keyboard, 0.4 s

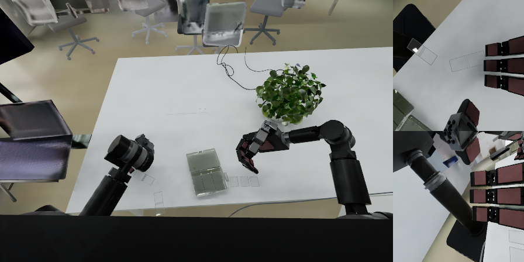R 175 675 326, -99 -13 -5, -11 96 -25, 30, tips -24 93 159, -36 120 149, -40 142 127, -37 163 103. L -275 843 417, 38 60 70, 69 -69 22, 62, tips -25 -97 158, -21 -161 173, -27 -183 149, -27 -202 121. Base. Camera 933, -2 82 57, 100 2 0

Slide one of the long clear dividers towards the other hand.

R> x1 L> d8 f14 s15 x1
